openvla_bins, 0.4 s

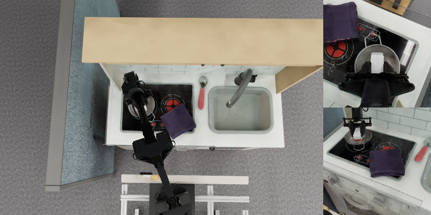R -75 -13 1034, 16 51 85, -92 39 -6, 26. Camera 1120, -1 -19 -98

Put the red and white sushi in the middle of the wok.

128 127 134 128 127 129 178
